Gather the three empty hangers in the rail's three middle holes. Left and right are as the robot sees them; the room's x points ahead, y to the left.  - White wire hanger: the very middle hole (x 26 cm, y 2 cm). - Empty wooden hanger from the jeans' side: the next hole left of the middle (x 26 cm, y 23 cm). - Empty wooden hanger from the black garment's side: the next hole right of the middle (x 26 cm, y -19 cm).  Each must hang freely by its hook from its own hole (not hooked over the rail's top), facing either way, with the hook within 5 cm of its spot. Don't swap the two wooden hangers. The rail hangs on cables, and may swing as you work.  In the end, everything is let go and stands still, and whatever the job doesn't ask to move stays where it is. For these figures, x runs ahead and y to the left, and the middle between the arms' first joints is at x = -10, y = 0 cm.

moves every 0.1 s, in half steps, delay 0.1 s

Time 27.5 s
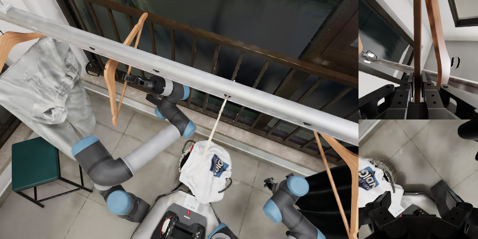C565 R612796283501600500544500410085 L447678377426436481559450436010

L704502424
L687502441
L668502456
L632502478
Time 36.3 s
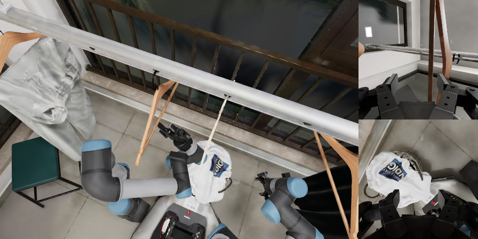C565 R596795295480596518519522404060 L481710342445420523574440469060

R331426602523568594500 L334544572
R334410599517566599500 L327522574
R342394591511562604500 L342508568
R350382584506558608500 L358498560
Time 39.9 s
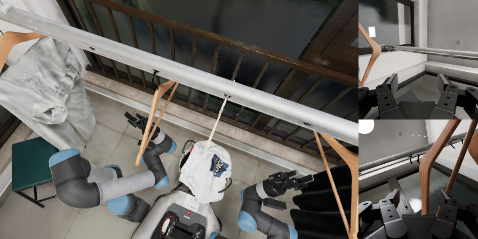C565 R608698287545412512589544486060 L445716358445420523574440469060

R552550459533480536500
R537540470524486528500
R524526480515490516500
R513518489510494510500
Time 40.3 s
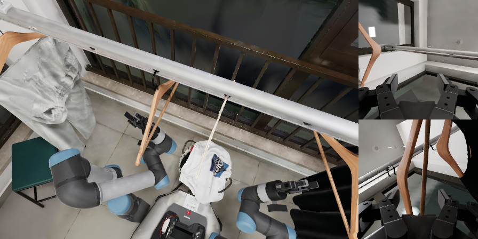C565 R615704282559419505581559502060 L445716358445420523574440469060

R506510495504496505500
R504506498
R501504498
hold
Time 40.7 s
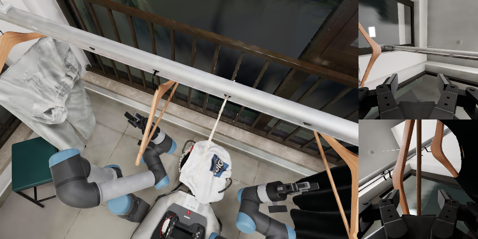C565 R617705281561421504579561505060 L445716358445420523574440469060

hold
hold
hold
R506494499500500500494
R511486498500500500494
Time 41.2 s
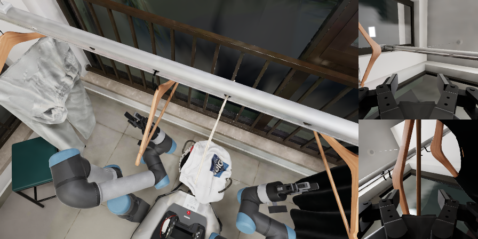C565 R617705281562421504579562505060 L445716358445420523574440469060

R528466498500500500487
R541446498500500500487
R551430498500500500486
R557420500500500500487
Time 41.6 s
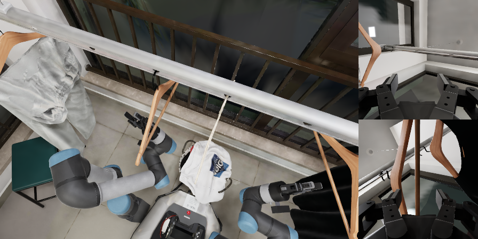C565 R620703281562422504578562505051 L445716358445420523574440469060

R552428500500500500486
R543438502501500498487
R530458502501500498460
R519472501501500498460
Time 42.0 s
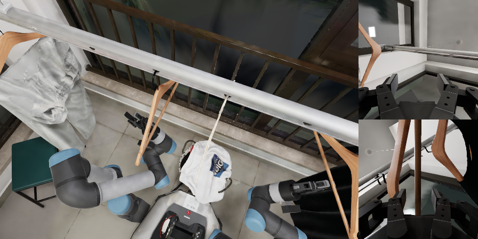C565 R626694280562422504578562505038 L445716358445420523574440469060

R510484503500500500466
R506490502500500500467
R503494502500500500481
R502496501500500500490
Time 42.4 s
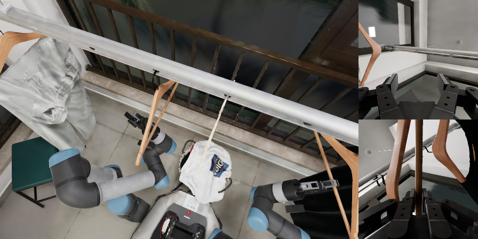C565 R627692280562421504578562505010 L445716358445420523574440469060

R502496501500500500490
R502496501500500500490
R499496502
R499496502
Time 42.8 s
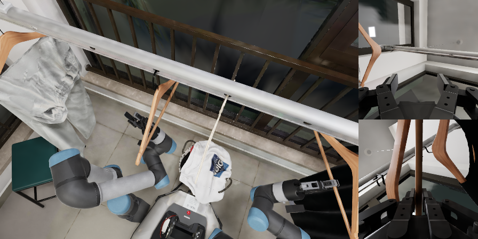C565 R627692280562422504578562505010 L445716358445420523574440469060

R500496500
R500496500
R500496500
R500496500
R500496500
R500496500
R499496502
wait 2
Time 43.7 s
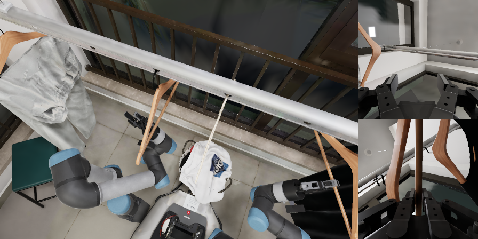C565 R627692280562422504578562505010 L445716358445420523574440469060

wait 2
R498500506503504500490
R499500512507506500490
R498498526514514501490
R499496542523520499490
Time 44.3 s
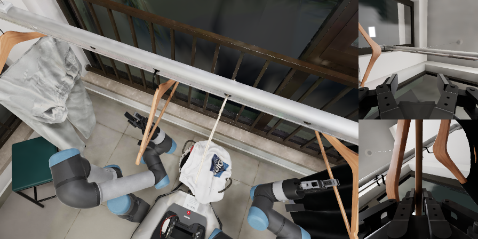C565 R627692281562421502578562505010 L445716358445420523574440469060

R501494560532526501490
R503492571538530498490
R508490580544532497490
R512488585547532497490
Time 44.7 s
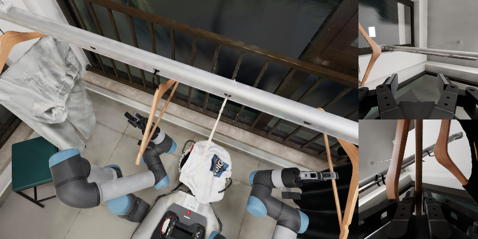C565 R628690287561422487579561504010 L445716358445420523574440469060

R519482586548532495490
R523478584549532494490
R530474578547534493490
R536470573547536490490
